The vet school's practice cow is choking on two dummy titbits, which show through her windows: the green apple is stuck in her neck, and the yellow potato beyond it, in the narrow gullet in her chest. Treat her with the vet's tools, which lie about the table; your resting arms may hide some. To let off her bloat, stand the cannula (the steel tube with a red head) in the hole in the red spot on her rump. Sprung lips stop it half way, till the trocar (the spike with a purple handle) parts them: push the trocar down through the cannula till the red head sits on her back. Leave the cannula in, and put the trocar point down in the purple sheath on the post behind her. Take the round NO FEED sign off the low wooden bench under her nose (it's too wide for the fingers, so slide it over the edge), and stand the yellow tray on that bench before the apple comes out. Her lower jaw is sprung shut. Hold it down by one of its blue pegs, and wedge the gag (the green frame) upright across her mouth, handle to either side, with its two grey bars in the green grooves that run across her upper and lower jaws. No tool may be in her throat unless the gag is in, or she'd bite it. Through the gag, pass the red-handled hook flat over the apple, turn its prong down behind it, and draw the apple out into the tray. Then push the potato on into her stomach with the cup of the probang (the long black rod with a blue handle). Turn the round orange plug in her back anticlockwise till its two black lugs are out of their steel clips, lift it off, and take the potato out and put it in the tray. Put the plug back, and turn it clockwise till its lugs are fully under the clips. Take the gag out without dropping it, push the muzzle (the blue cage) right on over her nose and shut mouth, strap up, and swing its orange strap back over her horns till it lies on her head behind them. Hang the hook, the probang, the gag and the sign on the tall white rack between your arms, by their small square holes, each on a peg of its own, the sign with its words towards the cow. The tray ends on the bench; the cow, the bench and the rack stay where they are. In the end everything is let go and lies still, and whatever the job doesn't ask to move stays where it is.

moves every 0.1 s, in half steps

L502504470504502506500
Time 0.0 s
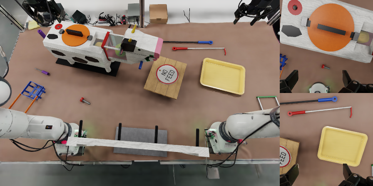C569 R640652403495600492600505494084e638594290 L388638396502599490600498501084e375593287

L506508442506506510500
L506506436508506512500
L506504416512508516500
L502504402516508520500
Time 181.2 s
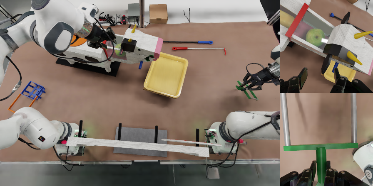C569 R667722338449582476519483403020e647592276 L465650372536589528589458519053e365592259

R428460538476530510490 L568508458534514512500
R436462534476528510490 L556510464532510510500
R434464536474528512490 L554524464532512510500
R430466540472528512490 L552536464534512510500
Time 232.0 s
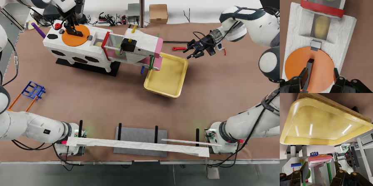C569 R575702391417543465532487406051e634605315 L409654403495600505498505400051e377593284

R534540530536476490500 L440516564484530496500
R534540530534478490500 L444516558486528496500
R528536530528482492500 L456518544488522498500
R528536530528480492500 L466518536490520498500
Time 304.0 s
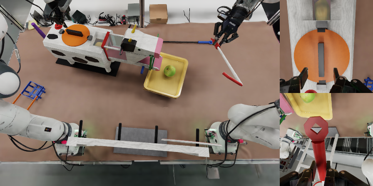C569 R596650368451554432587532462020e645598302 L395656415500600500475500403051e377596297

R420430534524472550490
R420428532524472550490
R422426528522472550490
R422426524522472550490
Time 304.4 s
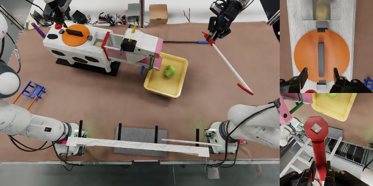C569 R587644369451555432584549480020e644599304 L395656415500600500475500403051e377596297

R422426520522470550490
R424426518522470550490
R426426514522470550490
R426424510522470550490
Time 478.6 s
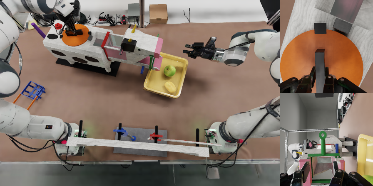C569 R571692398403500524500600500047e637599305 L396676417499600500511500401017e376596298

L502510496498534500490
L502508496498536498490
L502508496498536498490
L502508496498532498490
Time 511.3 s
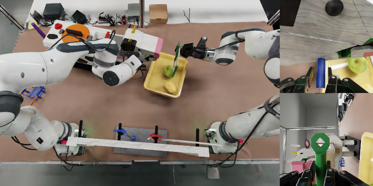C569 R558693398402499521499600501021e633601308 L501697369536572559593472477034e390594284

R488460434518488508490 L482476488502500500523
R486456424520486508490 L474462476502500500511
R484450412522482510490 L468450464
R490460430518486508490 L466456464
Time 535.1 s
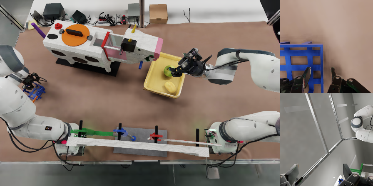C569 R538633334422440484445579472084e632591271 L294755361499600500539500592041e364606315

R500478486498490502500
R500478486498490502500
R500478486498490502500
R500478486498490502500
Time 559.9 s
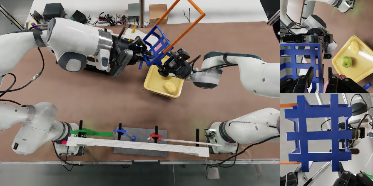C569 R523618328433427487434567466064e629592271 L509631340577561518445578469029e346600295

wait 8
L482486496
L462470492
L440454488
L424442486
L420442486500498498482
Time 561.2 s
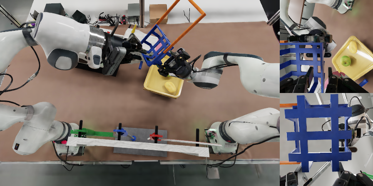C569 R523618328433427486434567466064e630592271 L503625338577562517445577469029e341602293

L422446486500498498482
R518514520504508492490 L436462488500498500472
R536528538508514484490 L448474492500498500487
R558540552512520474490 L468488496502496500490
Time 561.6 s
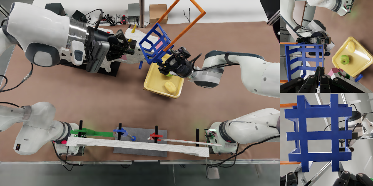C569 R524619332431429489434569469064e630592270 L493617335577561516445578469000e332605292

R576546552516520468490 L484500500
R582548542518518466490 L492506502
R582548534518518466490 L496510504
R580550530516516464490 L498508506
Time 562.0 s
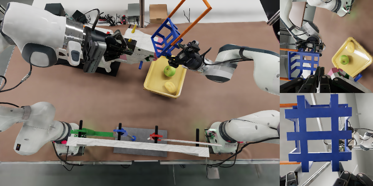C569 R533624342421439493441578479064e633592266 L492617335578561516445578469000e331606291

R574550526516516464490 L496506508
R572552530514516464490 L496506510
R570556532512516462490 L496506510
R566554528510514464490 L496506510
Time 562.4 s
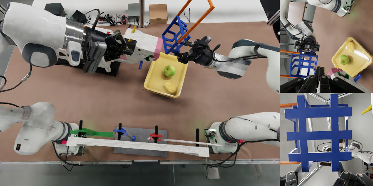C569 R543630350412453498453588490064e635592260 L492617335577561516445578469000e331606291

R560562530508514464490 L496506508
R556568534508514464490 L496506508
R550570532506512464490 L498504506
R538578530506514466490 L498502506
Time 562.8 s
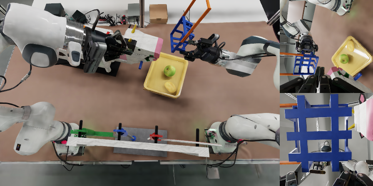C569 R551639359405469508469595496064e635593256 L492617335577561517445578470000e331606291

R526586528506514466490 L498502504
R516596528508514464490 L498502504
R510576512508508472490 L498502504
R500582496506504476490 L498502504
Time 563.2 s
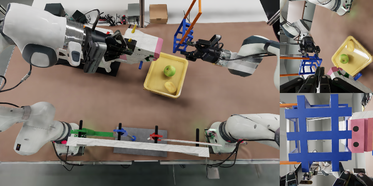C569 R554649365403482517482598499064e634593256 L492617335577561517445578470000e331606291

R492592486504504476490 L498502504
R486610480504506476490
R488594480504504480490
R482590474502506484490
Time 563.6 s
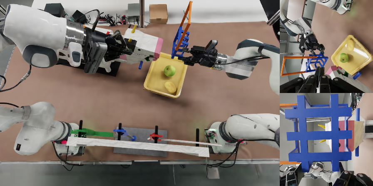C569 R552661364402493520493600500064e633593255 L492618336577562518445577469000e331606291

R478586472502506488490
R474586468500506488490
R476570470502504492490
R468550480502502494490
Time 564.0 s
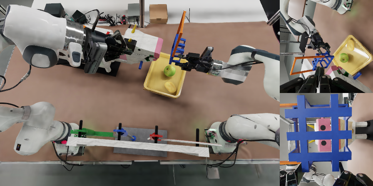C569 R549670361403499525499600499064e632593255 L492617336577561518445578469000e331606291

R462536490
R458528496
R462526498
R464522504
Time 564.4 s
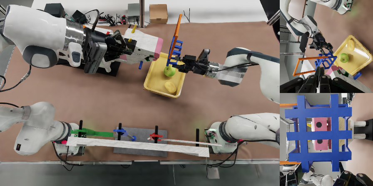C569 R545672360403500525500600499064e631593256 L492617336577561518446578469000e330606291

R468518508
R468516510
R466516508
R466516508
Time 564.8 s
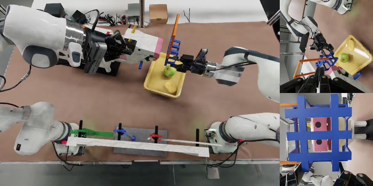C569 R542673360403500525499600499064e631593258 L492617336577561518446578469000e330606291

R468518506
R474518506
R480516504
R484516504
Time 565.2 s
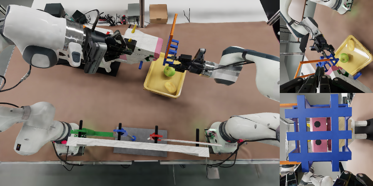C569 R540673361403500525500600499064e631592259 L492617336577561518446578469000e330606291

R486516502
R486516502
R486516502
R486516500
R486516500
R486516500
R486516502
R486516502
R488514502
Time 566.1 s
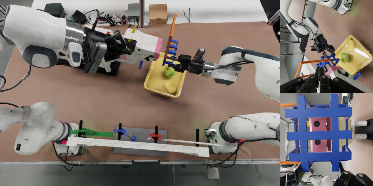C569 R540673361403500525500600499064e631592260 L492617336577561518446578469000e330606291

R490512502
R492510502
R492508502
R492508502
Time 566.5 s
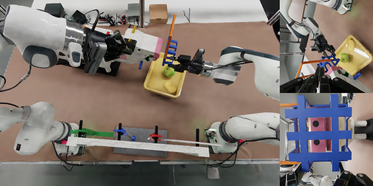C569 R539674361403500525500600500064e631592261 L492617336577561518446578469000e330606291

R494506502
R496506502
R496504502
R496504500
R496504500
R496504500
R496504500
R496504500
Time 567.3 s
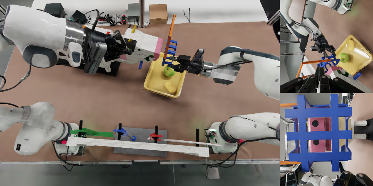C569 R539674361403500525500600500064e631592262 L492617336577561518446578469000e330606291

R498504502
R498504502
hold
hold
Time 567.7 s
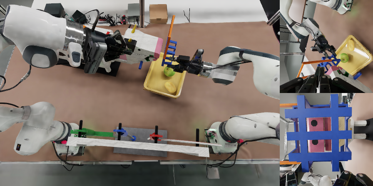C569 R538675361403500524500600500064e630592263 L492617336577561518446578469000e330606291

hold
hold
hold
hold
hold
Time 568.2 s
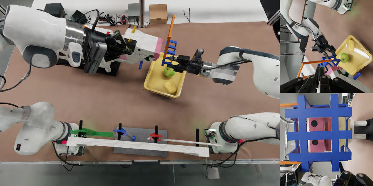C569 R538675361403500524500600500064e630592263 L492617336577561518446578469000e330606291

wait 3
R492502502
R486504506
R486504506
R484506508
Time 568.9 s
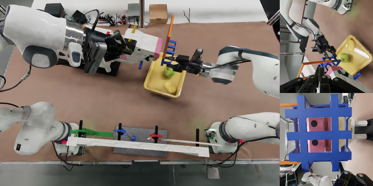C569 R537675362403499524500600501064e630592264 L492617336577561518446578469000e330606291

R482506508
R484506506
R480504506
R478504506
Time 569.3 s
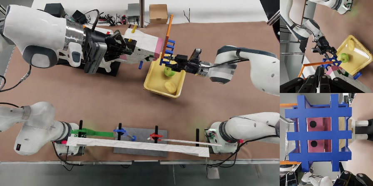C569 R535675363403499524499600501064e630592267 L492617336577561518446578469000e330606291

R482504504
R486504502
R492504502
R496504500
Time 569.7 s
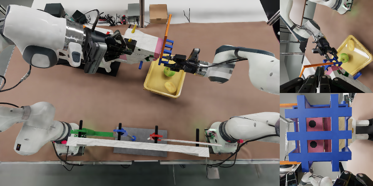C569 R534675363403498524499600500064e630592268 L492617336577561518446578469000e330606291

R496504500
R496504500
R496504500
R496504500
R496504500
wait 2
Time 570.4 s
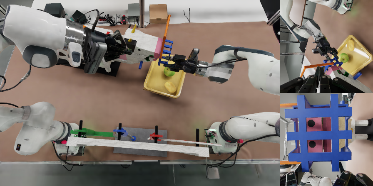C569 R533676363403500524500600500064e630592268 L492617336577561518446578469000e330606291

hold
R504498502
R504498502
R504498502
R504498502
R504498502
R504498502
R504498502
R504498500
hold
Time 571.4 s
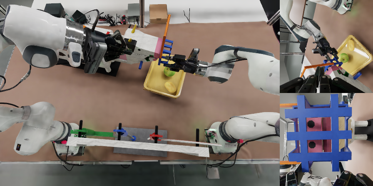C569 R533676363403500525500600500064e629592268 L492617336577561518446578469000e330606291

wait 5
R496498498
R492498500
R486498502
R480498504
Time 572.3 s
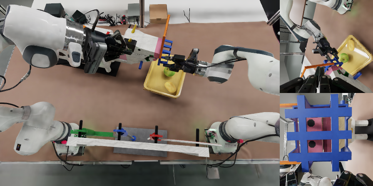C569 R532676363403500524500600501064e629592268 L492617336577561518446578469000e330606291

R472500508
R468504510
R462508514
R456512516
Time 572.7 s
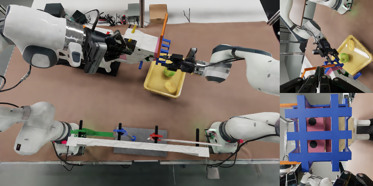C569 R529674363403499524500600501064e628592269 L492617336577561518446578469000e330606291

R454516518
R452518516
R462518514
R464516512
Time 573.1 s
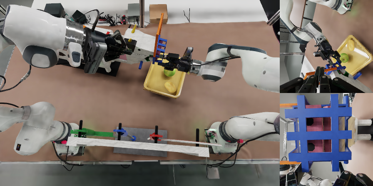C569 R524675365403499524499600500064e627592273 L492617336577561518446578469000e330606291

R466514510
R470512508
R470512508
R470512508
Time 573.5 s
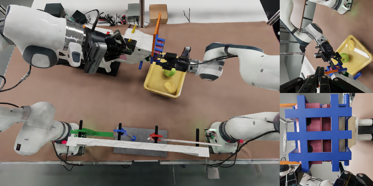C569 R521675366403499524499600500064e627592275 L492617336577561518446578469000e330606291

R470512508
R470512508
R474512506
R478512504
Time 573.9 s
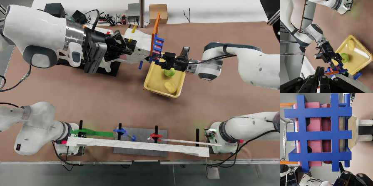C569 R520675367403499525499600500064e626592276 L492617336577561518446578469000e330606291

R478512504
R478512504
R478512504
R478512504
R478512504
R478510502
R478510502
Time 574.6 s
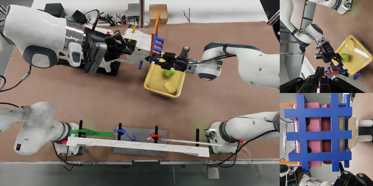C569 R520675367403499525499600501064e626592276 L492617336577561518446578469000e331606291

R478510502
R478510502 L500496508498498502500e504496498
R478510502 L496486526496490504500e514486484
R478510502 L492468552490480506500e532472464
R478510502 L490452580484466510500e558452440
R478510502 L492440600476454514500e590434418
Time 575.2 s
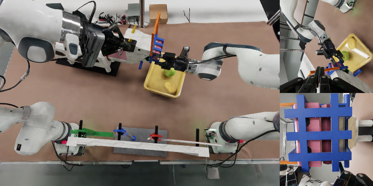C569 R520675367403499525499600501064e626592276 L489613342576562520448576462000e333604289

R478510502 L504434608470446518500e628422405
R478510502 L524438604464444518500e666418407
R478510502 L550450598458444518500e700424425
R478510502 L576472594450448516500e724438455
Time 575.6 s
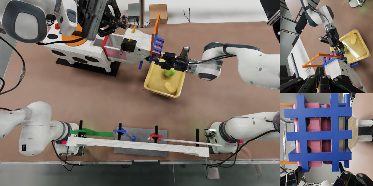C569 R520675367403499525499600501064e626592276 L488602355566570525456564438000e348596278

R478510502 L596494592444452514500e736458493
R478510502 L610514592438460510500e734482535
R478510502 L614528595432468504500e720506573
R478510502 L610536596430476498500e698528605
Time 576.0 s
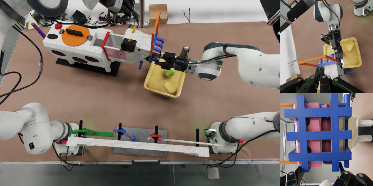C569 R520675367403499525499600501064e626592276 L500603365560579515467541415000e375592279

R478510502 L596538598430482492500e667546627
R478510502 L580534596434488488500e635560637
R478510502 L560526592438492484500e603566638
R478510502 L542514584446494482500e575568630
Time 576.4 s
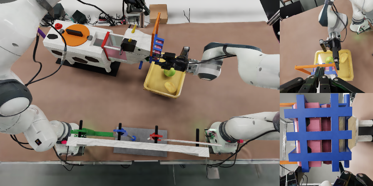C569 R520675367403499525499600501064e626592276 L510609378563577495473515405000e393597293

R478510502 L526504570454496484500e551562612
R478510502 L518498548466498486500e534550586
R478510502 L516494526476500490500e522536558
R478510502 L514492512484500492500
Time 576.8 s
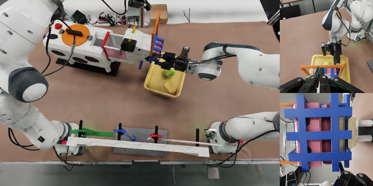C569 R520675367403499525499600501064e626592276 L511610385567573486475505403000e398603303

R478510502 L510492504486500494500
R478510502 L508494502488498494500
R478510502 L506498504488498496500
R478510502 L506502506488498496500
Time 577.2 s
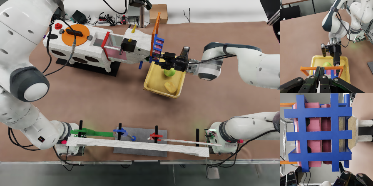C569 R520675367403499525499600501064e626592276 L512609384567573486475505403000e399603304

R478510502 L506502506488498496500
R478510502 L506502506488498496500
R478510502 L506502506488500496500
R478510502 L506502506488500496500
R478510502 L506504508488500496500
R478510502 L506504508488498496500
R478510502 L506504510488498496500
R478510502 L506504510488498496500
R478510502 L506504510488498496500
R478510502 L506504510488498496500
R478510502 L506504510488498496500
R478510502 L506504510488500496500
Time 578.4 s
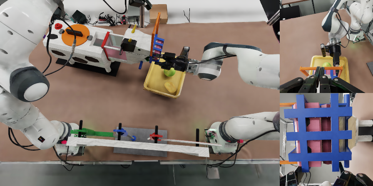C569 R520675367403499525499600501064e626592276 L512609384567573485475504403000e399603304

R478510502 L506504510488500496500
R478510502 L506504510490500496500
R478510502 L506502508492500496500
R478510502 L504502504492500496500
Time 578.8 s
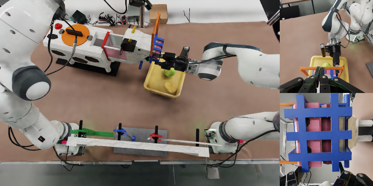C569 R520675367403499525499600501064e626592276 L512609385567572484475503403000e399604305

R478510502 L504500504492500496500
R478510502 L504500504492500496500
R478510502 L504500504492500496500
R478510502 L504500504492500496500
R478510502 L522518500492500496500
R478510502 L538536496494500496500
